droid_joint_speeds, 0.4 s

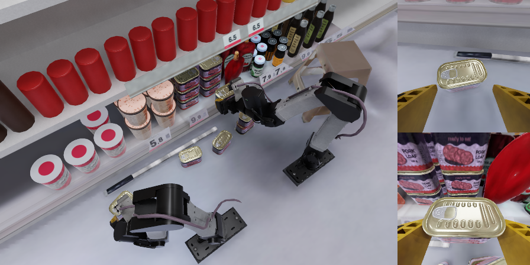R joints 26 90 30 36 25 9, 393 -119 207, 93 -1 -37, -1 -100 2, 92. L joints 58 114 22 46 41 33, 264 444 69, 84 9 -53, 12 -99 1, 93. Camera -108 379 1060, 43 -30 -86, -57 -82 0

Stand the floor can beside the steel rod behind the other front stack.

[-0.02, 0.07, 0.05, 0.01, -0.03, -0.01, 0.27, -0.05, 0.07, -0.05, 0.19, -0.10, -0.13, 0.00]
